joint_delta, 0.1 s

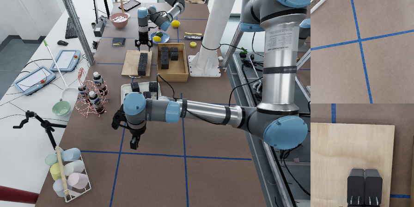R joints 38 -42 84 -88 118 154, 513 -44 121, 0 12 -99, -100 2 0, 80. L joints -91 -86 -101 -86 -138 9, 468 798 255, 4 -3 -100, -20 -98 2, 88. Camera 373 1117 1008, 2 -57 -82, -100 -4 0

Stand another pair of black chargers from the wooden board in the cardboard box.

R506505489508505497501 L500500500500500500501
